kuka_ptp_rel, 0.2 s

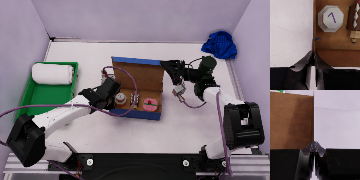R joints 8 88 47 41 -74 -96, 365 -105 266, 14 99 0, -12 1 99, 2. L joints -42 77 52 -35 -21 -31, 257 139 98, 60 -5 -80, -8 -100 -1, 5. Camera -178 9 943, 52 1 -85, 1 -100 0

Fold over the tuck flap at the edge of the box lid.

R: PTP_REL {A1 0.08, A2 -0.15, A3 -1.81, A4 1.79, A5 0.12, A6 -5.21}
R: GRIP(0.0)
L: PTP_REL {A1 -0.01, A2 0.13, A3 0.12, A4 -0.64, A5 0.26, A6 0.58}
L: GRIP(0.0)
